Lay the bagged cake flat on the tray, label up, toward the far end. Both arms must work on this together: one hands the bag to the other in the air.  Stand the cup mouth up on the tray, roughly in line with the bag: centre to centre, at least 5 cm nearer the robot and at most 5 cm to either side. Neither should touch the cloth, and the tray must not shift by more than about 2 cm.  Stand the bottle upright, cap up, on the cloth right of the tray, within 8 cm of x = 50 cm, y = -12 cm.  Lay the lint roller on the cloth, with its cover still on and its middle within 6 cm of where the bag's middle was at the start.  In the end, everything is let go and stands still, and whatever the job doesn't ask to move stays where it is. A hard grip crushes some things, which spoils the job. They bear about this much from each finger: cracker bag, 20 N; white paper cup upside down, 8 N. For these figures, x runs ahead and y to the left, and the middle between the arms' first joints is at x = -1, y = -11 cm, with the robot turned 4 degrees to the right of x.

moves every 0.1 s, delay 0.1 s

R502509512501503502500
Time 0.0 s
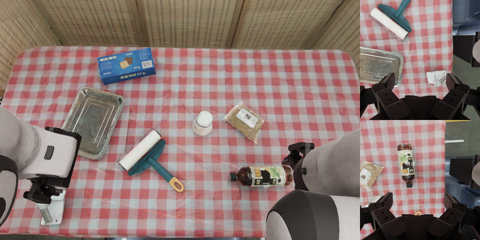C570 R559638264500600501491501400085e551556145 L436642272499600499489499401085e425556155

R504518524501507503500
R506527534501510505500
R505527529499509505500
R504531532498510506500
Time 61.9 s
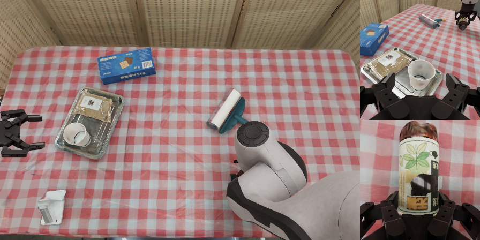C570 R564708277527595484504483402061e561556217 L400678308584549523532489406085e401562229

R498506501
R498506501
R498496501
R498486501
R496463502501502507490
R494441503502503514490
R489430506504503519490
R489424508507502519490
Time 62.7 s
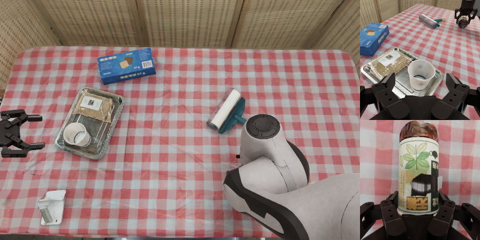C570 R560704279515597482501482402061e560554213 L400678308584549523532489406085e401562229

R484436506507503518490
R478450504506503519490
R469466506506503521490
R462475510506503523490
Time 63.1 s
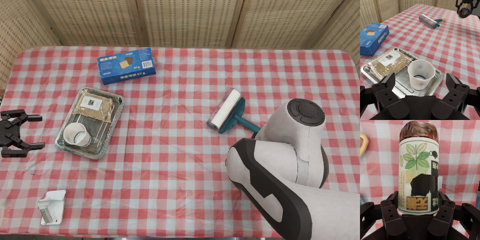C570 R555689283493599488499488401061e553550201 L400678308584549523532489406085e401562229

R458480515506503524490
R456481520506503525490
R455481524506503526490
R453483527507503527490
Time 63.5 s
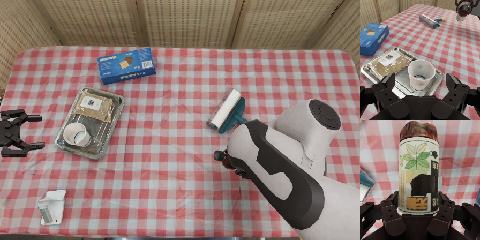C570 R543685287470595494495492400061e553550201 L400678308584549523532489406085e401562229

R453485528507503527490
R453486529507503528490
R452485530507503528490
R452484531508504528490
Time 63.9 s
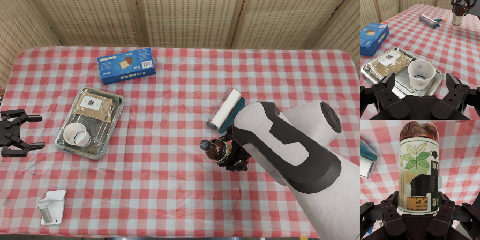C570 R530684293447585500491494401061e555551206 L400678308584549523532489406085e401562229

R452482532509504528490
R451481532509504528490
R451480532509504528490
R450480533510505528490
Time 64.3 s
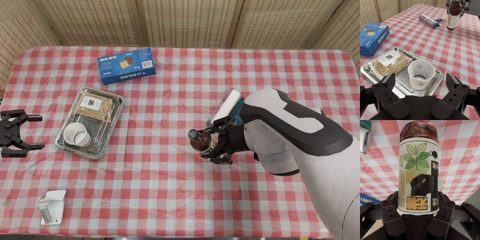C570 R517683300427568507486495401061e558555214 L400678308584549523532489406085e401562229

R453479532510505527490
R458479530510504524490
R464479527509504521490
R475479523508503516490
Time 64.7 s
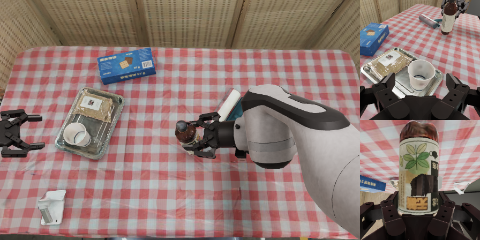C570 R505682306414550513482495402061e562559222 L400678308584549523532489406085e401562229

R479478521508503514490
R481477519509503513490
R482475518509503512490
R483476517509503511490
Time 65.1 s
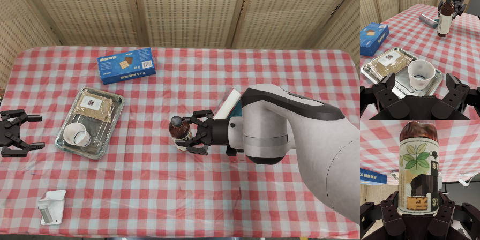C570 R500682309410541515481495402061e564563228 L400678308584549523532489406085e401562229

R484476516508503511490
R484476516508503511490
R485476516508503511490
R485476516508503510490
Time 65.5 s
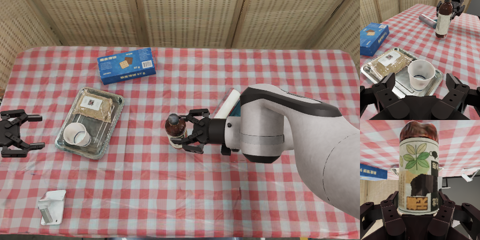C570 R497682311408535517480495402061e565565230 L400678308584549523532489406085e401562229

R488477515508503509490
R491477513508503507490
R493477512508502506490
R494476511508502506490
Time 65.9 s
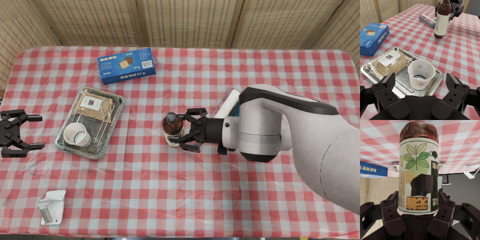C570 R495682312407532518479494402061e566566232 L400678308584549523532489406085e401562229

R494475511507502506490
R494476510507502506490
R496479508506502504490
R499485505504502502490
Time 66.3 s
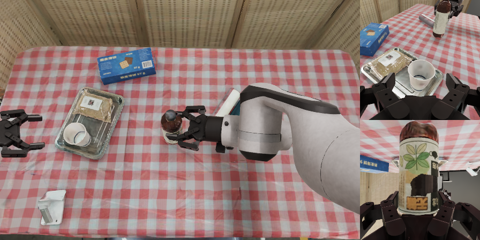C570 R494679314406528520479497402061e566566232 L400678308584549523532489406085e401562229

R501491501
R502495498
R502497497
R501498496
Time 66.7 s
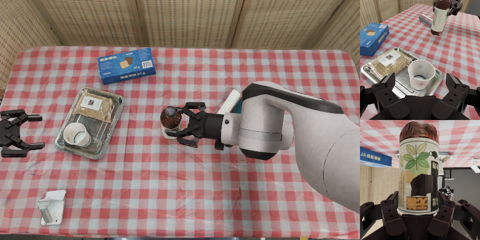C570 R493677316406525522477500403061e567566231 L400678308584549523532489406085e401562229

R500498495
R500499495
R500500496
R500501498
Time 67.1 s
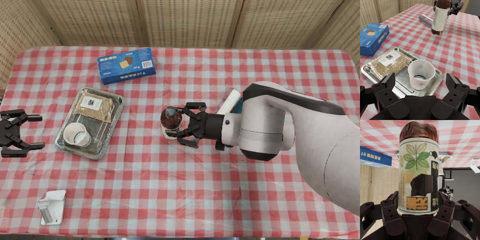C570 R494676315406526522477500403061e566565230 L400678308584549523532489406085e401562229

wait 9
R499509502
R499516502
R499521502
R499521502
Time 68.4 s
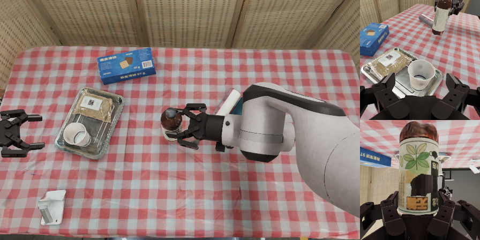C570 R494676314406526522477500403061e566565230 L400678308584549523532489406085e401562229

R499523503
R498522504
R498521505
R498521506
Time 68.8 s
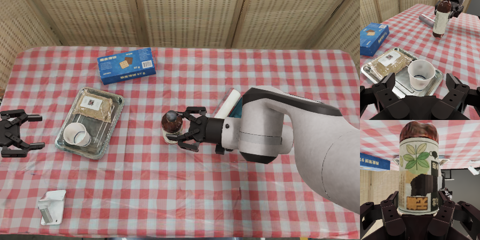C570 R494680313406526522477498403061e567567232 L400678308584549523532489406085e401562229

R498519506
R498519506
R498519506
R498517505
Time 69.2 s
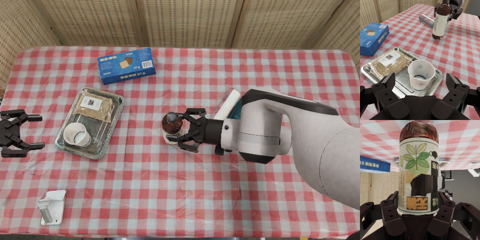C570 R494683313406526522477498403061e568568234 L400678308584549523532489406085e401562229

R498514505
R498512505
R498511505
R498510505502499498490
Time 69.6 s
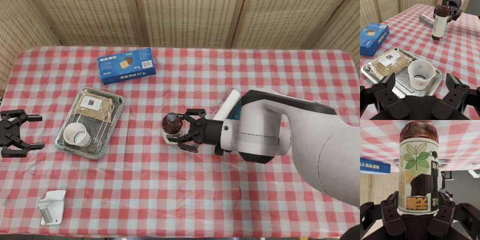C570 R494684313406526522477498403061e568570235 L400678308584549523532489406085e401562229

R498510504
R498509503
R498507502
R499505501
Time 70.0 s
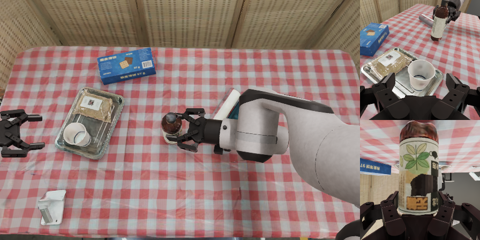C570 R494686314406527522477499403061e568570236 L400678308584549523532489406085e401562229

R500503500
R501503499
R501503498
R501503498
R501503498
R501503498
R501503498
R501503498
R501503498
R501503498
R501503498500499500524
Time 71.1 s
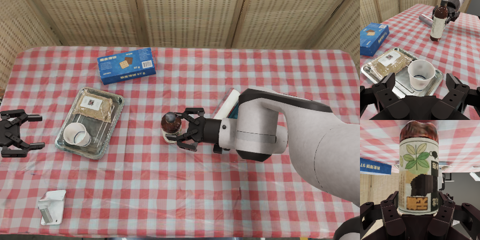C570 R493686315406526522477500403061e568571237 L400678308584549523532489406085e401562229

R502503498500499500524
R516497495500500500524
R529492493500500500518
R530487493500500500505
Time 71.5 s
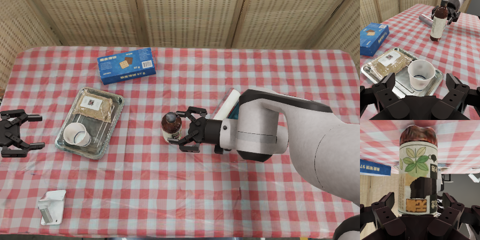C570 R495687314406528521478500402082e569571237 L400678308584549523532489406085e401562229

R534476490
R535469487
R531466485
R535451483
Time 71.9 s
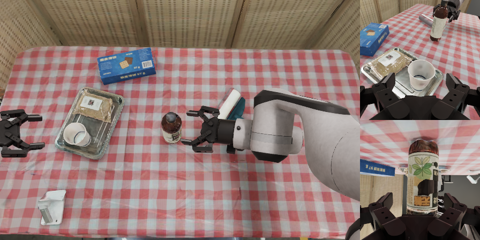C570 R505687314406527522478502403085e572570235 L400678308584549523532489406085e401562229

R537437480497500501500
R528444482496500500500
R517457483496501500500
R505473484496501499500
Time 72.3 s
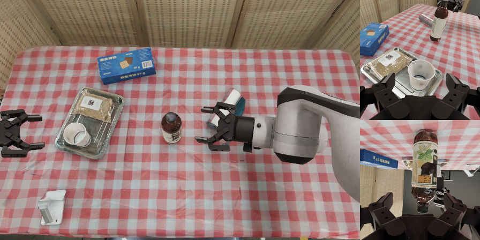C570 R515676313406526522478503403085e572565228 L400678308584549523532489406085e401562229

R497483484496500500500
R496487486496500501500
R496487489496500501500
R498487492497500501500
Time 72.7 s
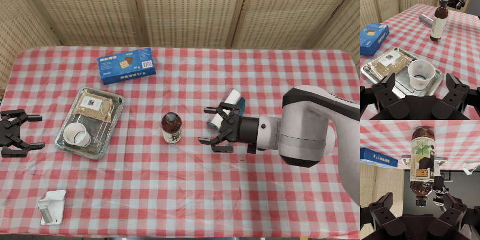C570 R516673311406527522478502403085e570562224 L400678308584549523532489406085e401562229

R500488495
R501491497
R501495499
hold
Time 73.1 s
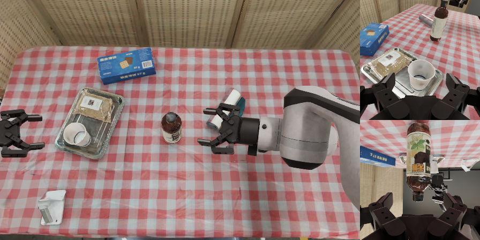C570 R516670309406527521478500402085e569560222 L400678308584549523532489406085e401562229

R500502501
R500503502
R500503502
R500502503
R500502503
R500502503
R500502502
R499503502
R499502502
R499502502
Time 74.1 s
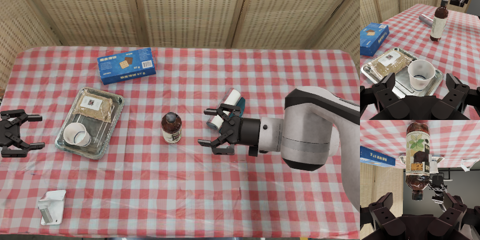C570 R516670309406527521478499403085e568559221 L400678308584549523532489406085e401562229

R500501503
R500500503
R501499503
R500499502
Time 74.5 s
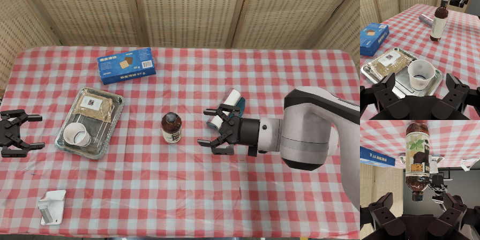C570 R516670309406527521478499403085e569560221 L400678308584549523532489406085e401562229

hold
hold
hold
hold
hold
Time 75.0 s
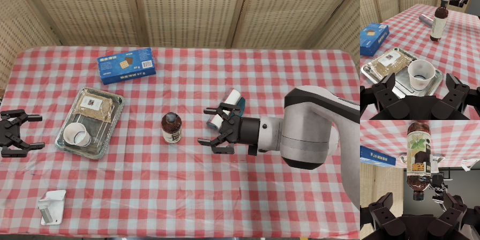C570 R516670309406527521478499403085e569560221 L400678308584549523532489406085e401562229

hold
hold
hold
hold
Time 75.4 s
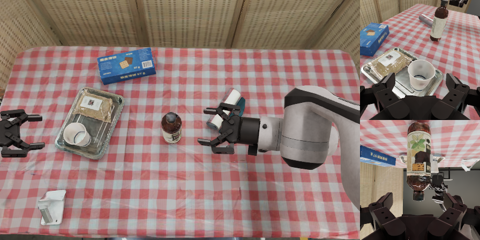C570 R516670309406526521478500402085e569560221 L400678308584549523532489406085e401562229

hold
hold
hold
hold
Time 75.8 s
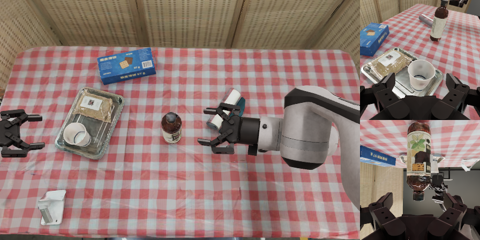C570 R516670309406526521478500402085e569560221 L400678308584549523532489406085e401562229

hold
hold
hold
hold
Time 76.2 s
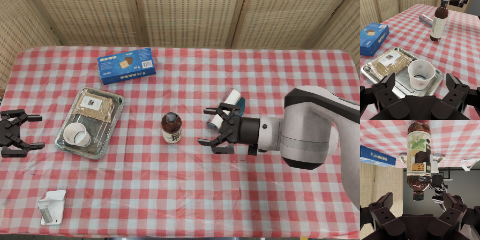C570 R516670309406526521478500402085e569560221 L400678308584549523532489406085e401562229

done
